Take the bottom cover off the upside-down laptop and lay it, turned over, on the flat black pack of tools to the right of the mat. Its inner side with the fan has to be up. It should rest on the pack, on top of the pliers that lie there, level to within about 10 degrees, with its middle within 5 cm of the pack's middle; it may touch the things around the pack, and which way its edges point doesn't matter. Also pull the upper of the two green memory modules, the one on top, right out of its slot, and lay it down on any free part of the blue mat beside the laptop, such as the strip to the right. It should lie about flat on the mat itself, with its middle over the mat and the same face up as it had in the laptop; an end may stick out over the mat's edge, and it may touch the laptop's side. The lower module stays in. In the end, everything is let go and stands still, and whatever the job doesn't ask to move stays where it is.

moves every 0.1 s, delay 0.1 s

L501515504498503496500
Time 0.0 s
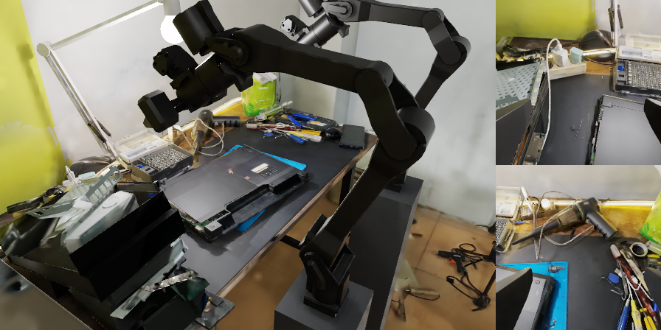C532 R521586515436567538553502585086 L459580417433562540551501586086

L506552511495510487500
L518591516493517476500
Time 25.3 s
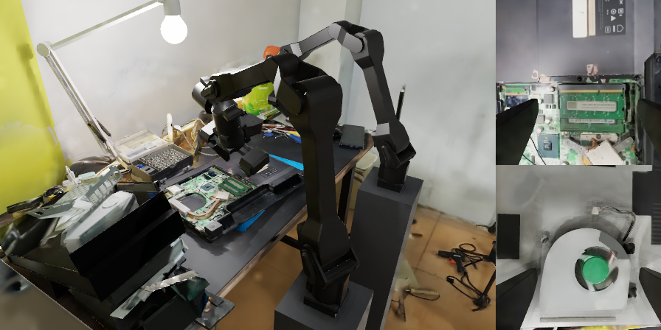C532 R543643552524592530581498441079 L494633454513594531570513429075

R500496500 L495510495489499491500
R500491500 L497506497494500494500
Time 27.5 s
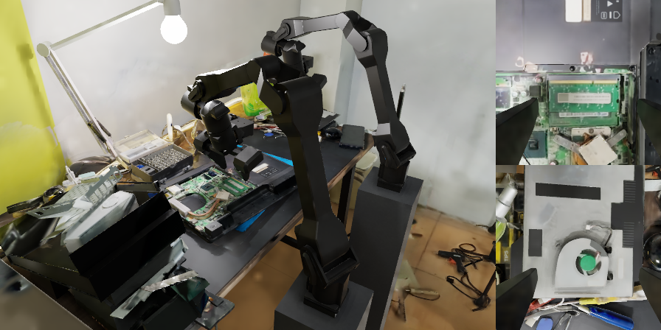C532 R543624553524592529581498441079 L493636453522595521571499430075

R500495500
R500495500
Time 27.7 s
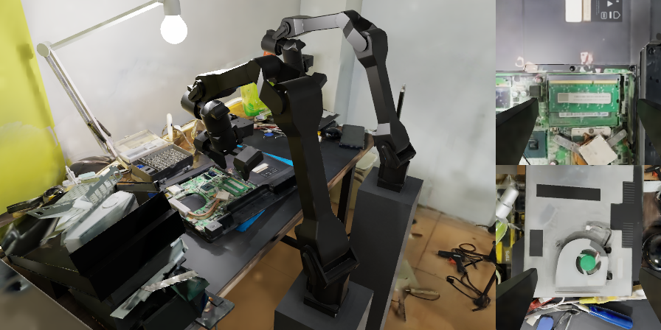C532 R543623553524592529581498441079 L493636453522595521571499430075

R500496500
R499496500
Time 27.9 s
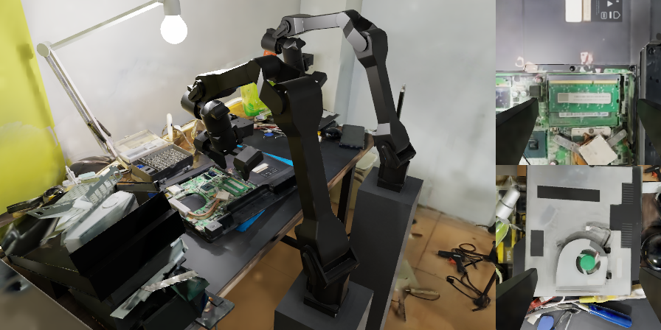C532 R543622553524592530581498441079 L493636453522595521571499430075

R500495500
R500495501
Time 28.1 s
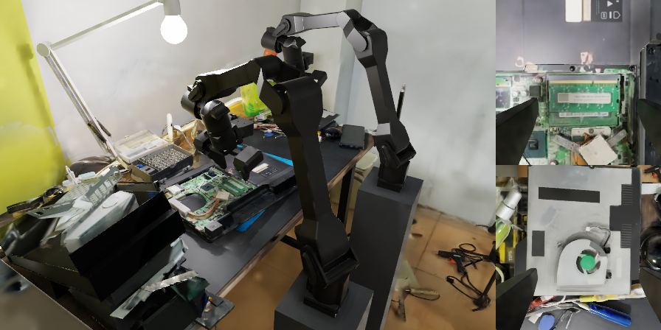C532 R543621553524592530581498441079 L493636453522595521571499430075

R500498500
hold
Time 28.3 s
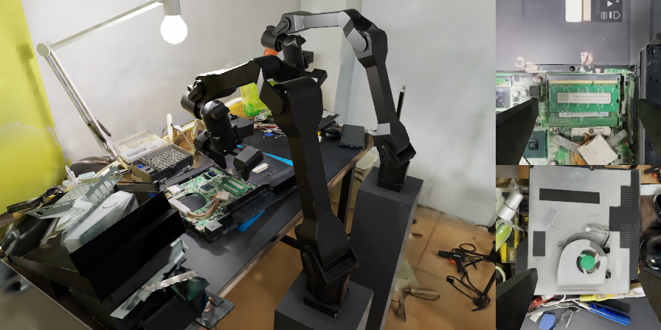C532 R543620553524592530581498441079 L493636453522595521571499430075

hold
hold
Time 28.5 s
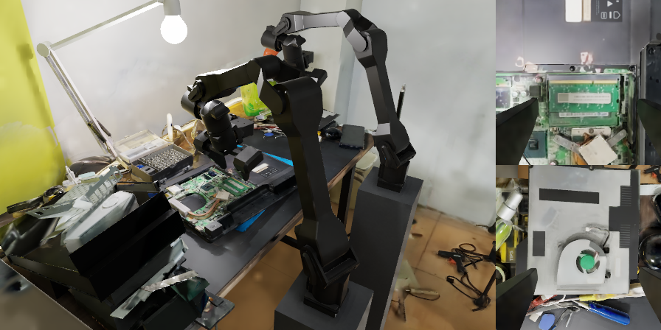C532 R543621553524592529581497441079 L493636453522595521571499430075

hold
L500503500500499501500
L500506500
L500507501
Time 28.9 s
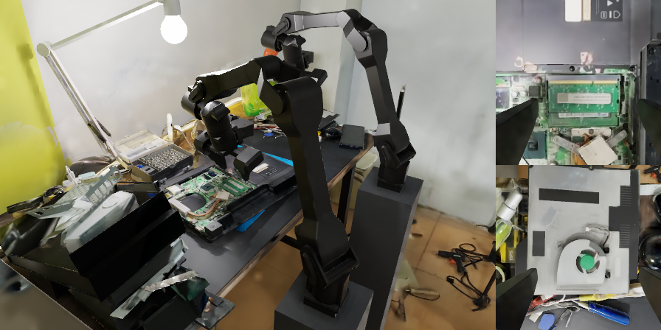C532 R543621553524592529581497441079 L493636453522595521571499430075

L500506501500500501500
L500507501
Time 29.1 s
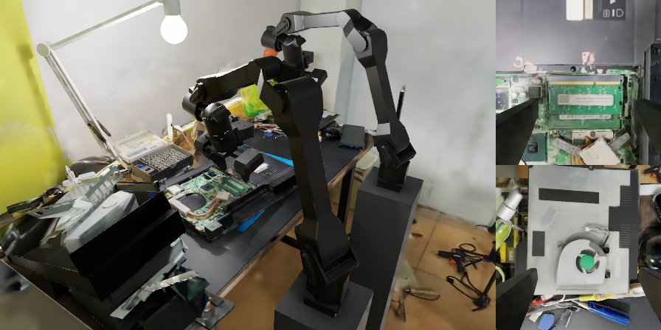C532 R543621553524592529581497441079 L493637453521595521571500430075

L499506500
L500505500500500501500
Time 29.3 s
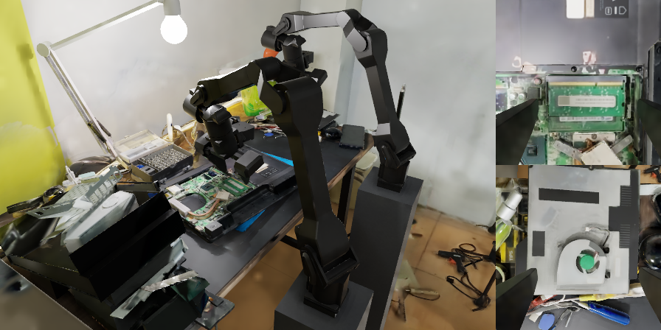C532 R543621553524592529581497441079 L493639453521596521571500430075

L500504500
L500504500
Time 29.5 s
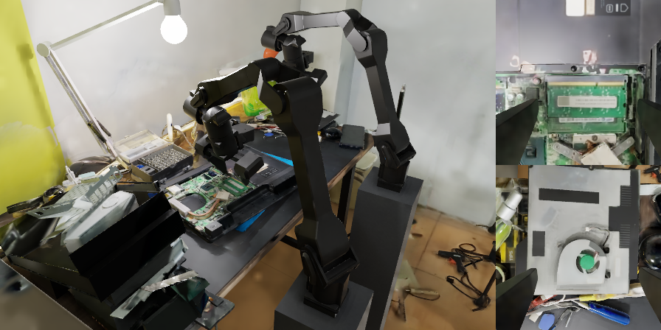C532 R543621553524592529581497441079 L493640453520596521571501430075

L500504500
L501505500
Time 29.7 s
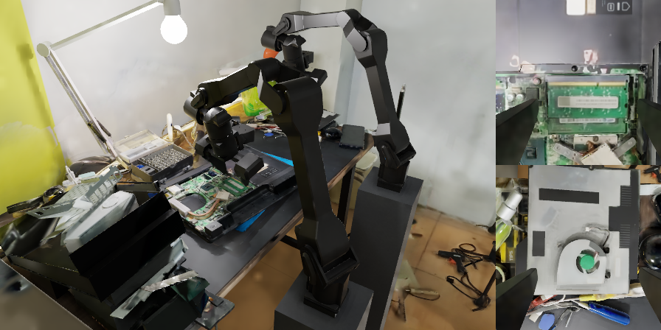C532 R543621553524592529581497441079 L493640453520596521571501430075

L500505500
L500505499
